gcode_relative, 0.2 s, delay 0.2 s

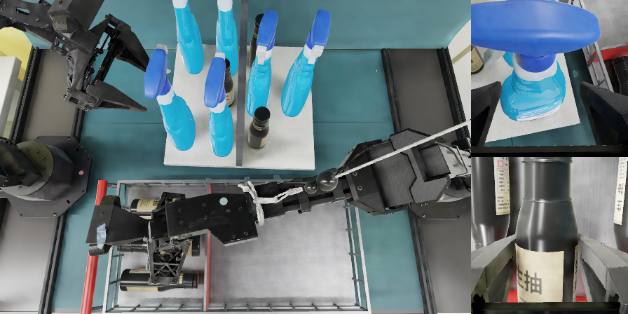R -157 150 120, -18 33 -93, 98 0 -19, 41. L 105 166 267, -22 -74 -64, -97 22 8, 64. Camera -140 5 688, 28 1 -96, 0 -100 0

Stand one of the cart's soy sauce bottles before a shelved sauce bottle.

T1 G91 G1 X-0.9 Y-0.3 Z-1.4 A0.0 B0.0 C0.0 S0.0
T2 G91 G1 X-0.2 Y-0.3 Z-1.0 A0.0 B0.0 C0.0 S64.0
